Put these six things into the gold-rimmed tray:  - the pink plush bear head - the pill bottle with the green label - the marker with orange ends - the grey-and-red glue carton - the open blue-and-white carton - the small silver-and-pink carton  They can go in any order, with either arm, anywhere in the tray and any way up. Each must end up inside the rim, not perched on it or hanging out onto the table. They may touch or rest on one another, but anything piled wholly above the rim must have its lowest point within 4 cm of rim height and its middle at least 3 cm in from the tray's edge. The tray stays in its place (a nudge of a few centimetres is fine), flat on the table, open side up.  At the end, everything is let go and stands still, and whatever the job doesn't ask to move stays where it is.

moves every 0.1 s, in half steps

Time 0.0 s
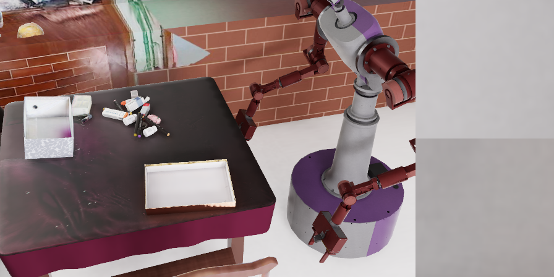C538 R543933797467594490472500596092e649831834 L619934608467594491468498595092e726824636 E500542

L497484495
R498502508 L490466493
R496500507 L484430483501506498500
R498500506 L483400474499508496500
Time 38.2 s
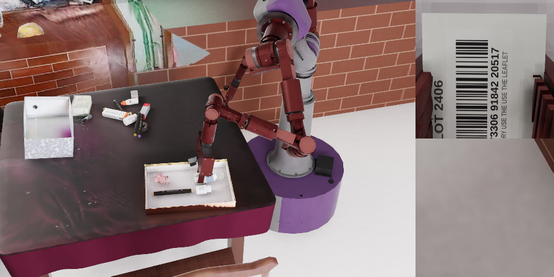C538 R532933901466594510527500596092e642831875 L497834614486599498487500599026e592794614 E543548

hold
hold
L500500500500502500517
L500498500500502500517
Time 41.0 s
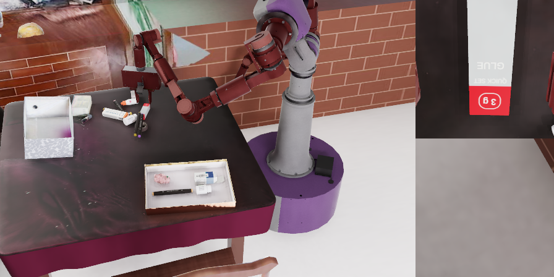C538 R534933901467594510528500596092e643831875 L432822729501600502401501516049e484789668 E543548

L494514509
L499504502
hold
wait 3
L500518504
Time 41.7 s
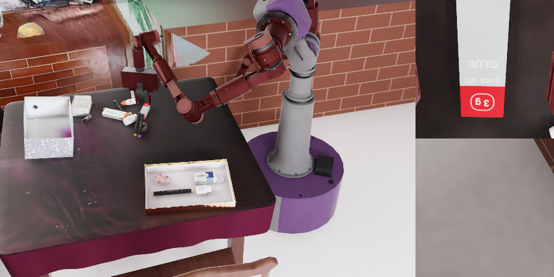C538 R534933902467594510528500596092e643831875 L432824729501600502401501516049e484790668 E543548

L501536509
L502546505
L501552503500502500500
L500544500
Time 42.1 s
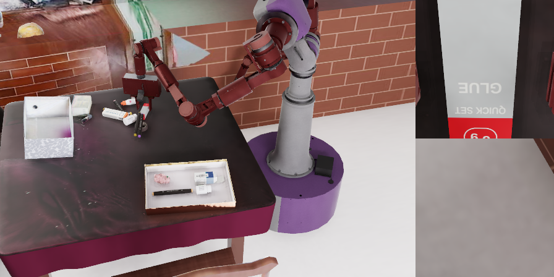C538 R534933902467594510528500596092e643831875 L432834731501600502401501517049e487793668 E543548

L501534498
L500518500
L500506500
L500502500500500500468
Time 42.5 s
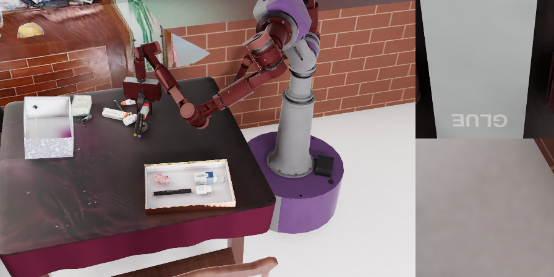C538 R534933902467594510528500596092e643831875 L432837731501600502401501517038e488795668 E543548

L500502500500500500468
L500500500500500500489
L500500500500500500494
L500500500500500500495
L500500500500500500495
L503496510500500500505
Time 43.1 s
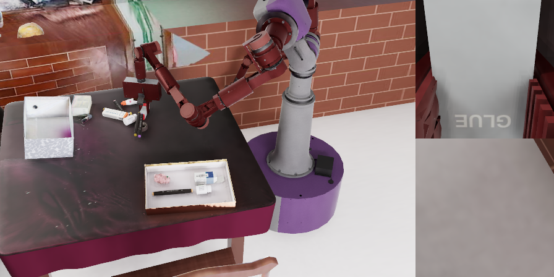C538 R534933902467594510528500596092e643831875 L432837731501600501401501517023e488794668 E543548

L503492520
L503474519
L503456514
L506428491
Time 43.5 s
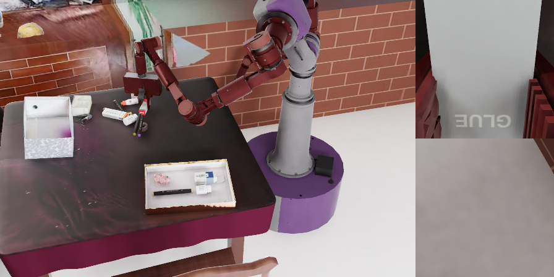C538 R534933902467594510528500596092e643831875 L433831733501600501402501517023e486793669 E543548

L511406472
L525436430499496502500
L538472392499494502500
L543492375500492500500
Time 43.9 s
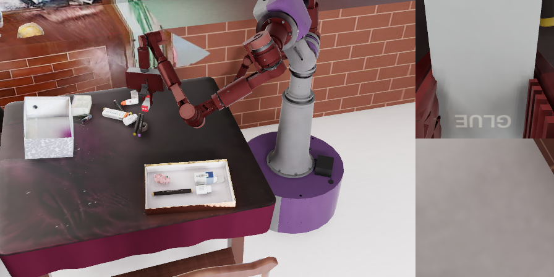C538 R534933902467594510529500596092e643831875 L439819717500600501401500515023e489791659 E543548

L545500376500490500500
L546502378500488500500
L546502378500488500500
L547502376498490499500e576478390
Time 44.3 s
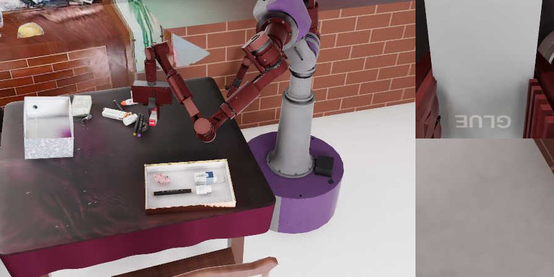C538 R534933902467594510528500596092e643831875 L449819691500600501400500507023e503792637 E543548

L547502376499490497500e582468390
L545500376500488500500
L547502376500488500500
L548502377498488499500
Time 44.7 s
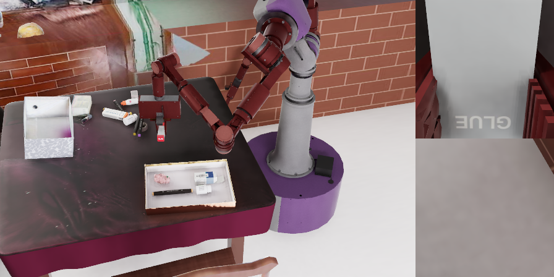C538 R534933902467594510528500596092e643831875 L458819665500600501400500499023e522785617 E543548

L548502377498488499500
L548502377499490497500
L548502377499490497500
L548502377498490499500
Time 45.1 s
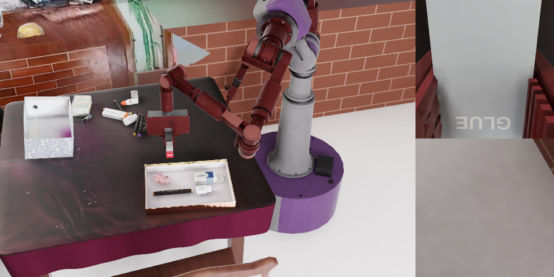C538 R534933902467594510528500596092e643831875 L468819639500600501400500492023e544776603 E543548

L550504378498492499500
L548532390
L542558405
L526568446
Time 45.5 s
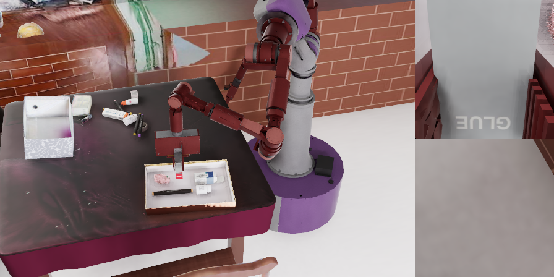C538 R533933901467594510528500596092e642831875 L476824618500600501401500490023e561776600 E543548

L511572483
L503554497
L502534501
L500514500
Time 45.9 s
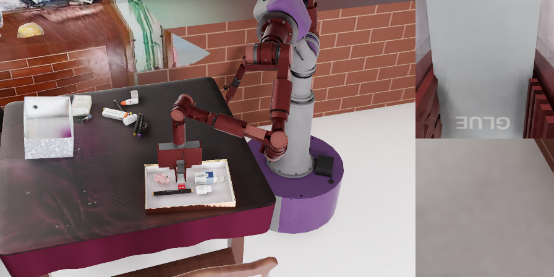C538 R532933901467594510527500596092e642831875 L478835614500600501401500488023e566781602 E543548

hold
hold
hold
L500500500500500500517
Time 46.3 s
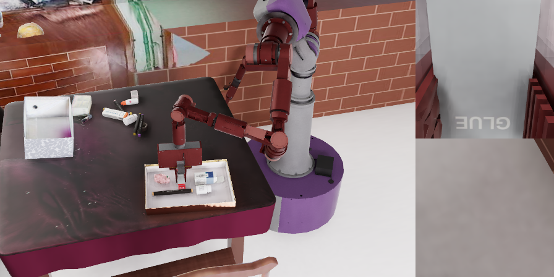C538 R532933901467594510527500596092e642831875 L478836614500600501401500488029e566781603 E543548

L500500500500500500517
L500484500500500500505
L499470502
L495440513
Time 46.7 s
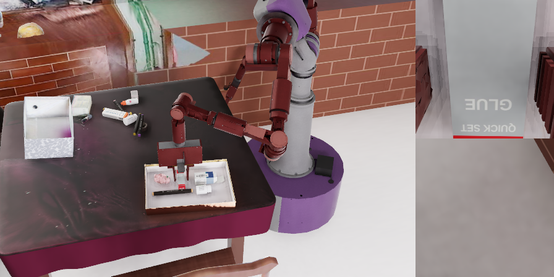C538 R532933901467594510527500596092e642831875 L479834614501600501401501488039e565780602 E543548

L489412521
L471434562
L453466600
L447484614500500500515
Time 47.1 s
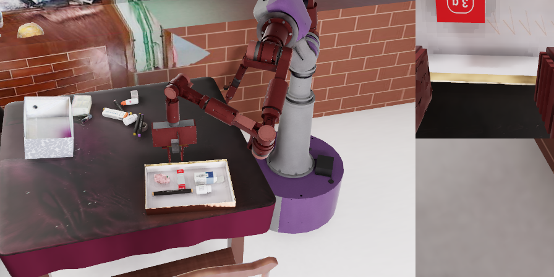C538 R532933901467594510527500596092e642831875 L472820630501600501401501487045e551774601 E543548

L444492616499498502515
L444494616
L445494618
L444494622
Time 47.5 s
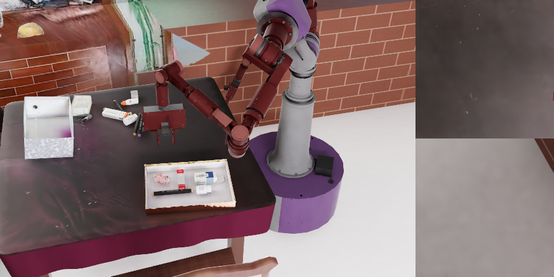C538 R532933901467594510527500596092e642831875 L461820655501600500401501486054e530780610 E543548

L444494622502500501500
L446496623
L447496621501498503500
L447498621
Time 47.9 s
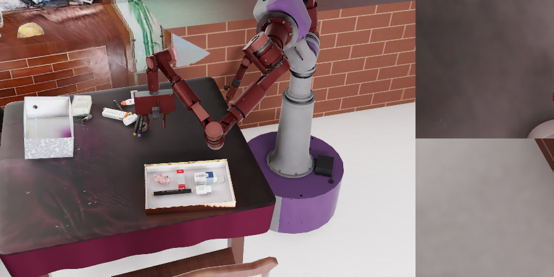C538 R533933901467594510527500596092e642831875 L450820681500600501401500484054e508788628 E543548

L447498621
L448496622500498500500
L448496622
L448498622
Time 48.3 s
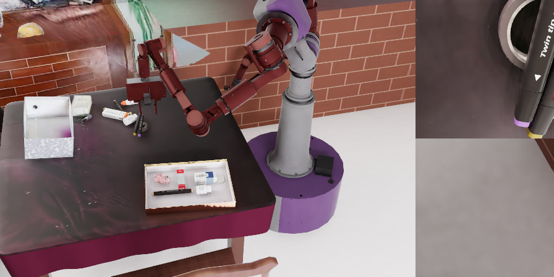C538 R533933901467594510528500596092e642831875 L439820707501600501401501483054e492788650 E543548

L449498620e445500614
L450498622502498501500e452498619
L450498622
L450498622
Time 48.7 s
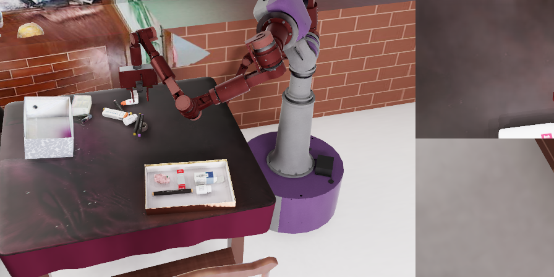C538 R533933901467594510528500596092e642831875 L428820732501600501402501482054e482786673 E543548

L450496622
L456500609e480478617
L460506598e491482613
L477518566
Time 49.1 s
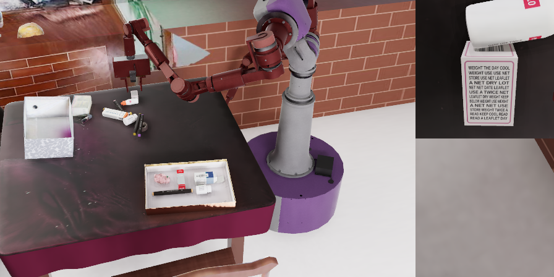C538 R533933901467594510528500596092e642831875 L419821752501600501402501482054e478781694 E543548

L490520530
L497512512
hold
hold
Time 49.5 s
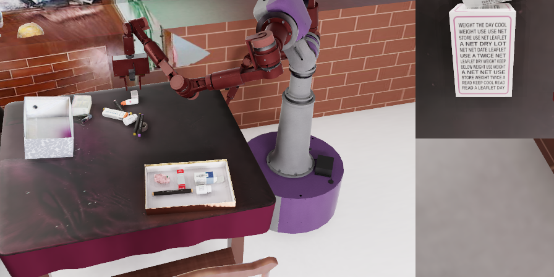C538 R534933902467594510528500596092e643831875 L417823758500600502401501483054e477781699 E543548

hold
L497518503500498500500
L495534507
L498544506
L500550504
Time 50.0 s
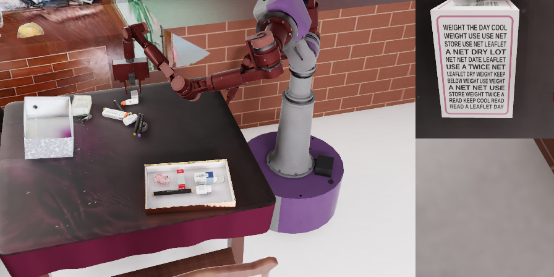C538 R534933902467594510528500596092e643831875 L416830759500600502402501482054e478783700 E543548

L502544501e518530516
L501534498e517528517
L502520501
L502506501
